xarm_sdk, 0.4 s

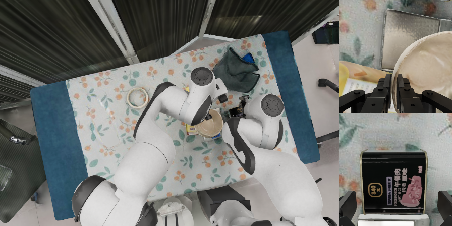R 419 -340 98, -1 0 -100, -98 -20 1, 85. L 454 -167 113, -24 -9 -97, -92 -30 26, 5. Camera 353 -18 1321, 9 -1 -100, -11 -99 0
right.set_servo_cartesian([419.2, -340.0, 98.3, 179.5, 0.0, -78.6])
right.set_gripper_position(850)
left.set_servo_cartesian([454.2, -166.8, 112.7, 165.1, -0.3, -71.7])
left.set_gripper_position(53)

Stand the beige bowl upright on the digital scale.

right.set_servo_cartesian([419.3, -339.9, 98.5, 179.5, 0.0, -78.7])
left.set_servo_cartesian([460.1, -194.4, 93.2, 164.6, -0.5, -66.6])
left.set_gripper_position(4)
